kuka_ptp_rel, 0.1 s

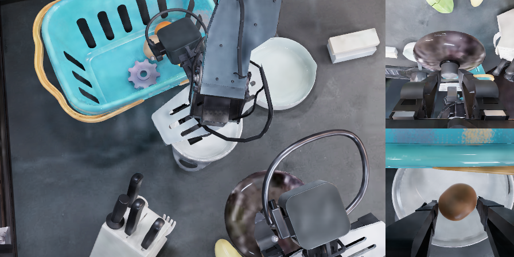R joints -17 7 21 -5 67 146, 112 -139 70, 3 -12 -99, -94 -33 1, 33. L joints 4 -5 23 16 29 -22, 61 14 195, 18 -67 -72, 96 26 0, 26. Camera 159 38 771, -3 -23 -97, -99 15 0

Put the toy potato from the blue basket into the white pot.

R: PTP_REL {A1 0.09, A2 0.54, A3 0.66, A4 -0.04, A5 -1.19, A6 0.20}
R: GRIP(0.0)
L: GRIP(0.0)
